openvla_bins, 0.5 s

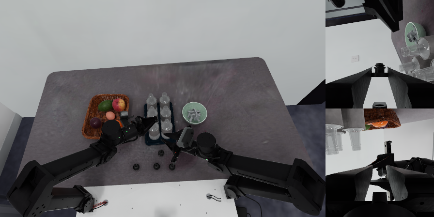R 9 121 786, -89 -25 39, -44 74 -52, 24. L -36 50 790, 85 -40 34, -15 44 89, 28. Camera 920, -1 -51 -86

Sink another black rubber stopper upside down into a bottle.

132 153 151 94 184 97 73 137 98 148 163 72 154 0
